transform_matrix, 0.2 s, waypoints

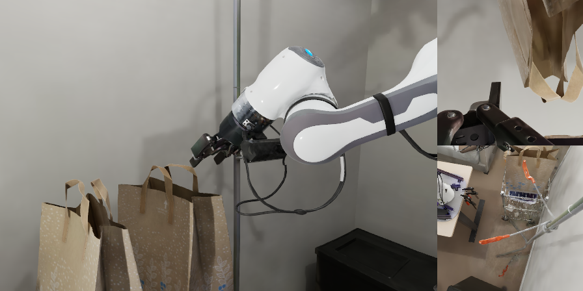R 556 185 432, 74 6 -67, -1 100 8, 77. Camera 59 635 580, 70 -70 -16, -71 -71 0
matrix: -0.675 -0.012 0.738 0.556 0.053 0.997 0.064 0.185 -0.736 0.082 -0.672 0.432; gripper: 0.077

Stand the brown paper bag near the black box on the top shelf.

matrix: -0.684 -0.038 0.728 0.537 0.037 0.996 0.087 0.184 -0.728 0.087 -0.680 0.472; gripper: 0.087
